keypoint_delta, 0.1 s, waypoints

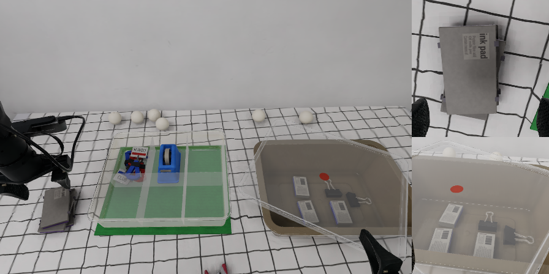R 293 401 163, -10 33 94, 99 -3 12, 100. L -338 441 285, -4 99 10, 96 1 27, 73. Camera 546, -2 73 69, 100 3 0

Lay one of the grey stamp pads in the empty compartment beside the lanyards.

R500500500 L491510494507499504499501500
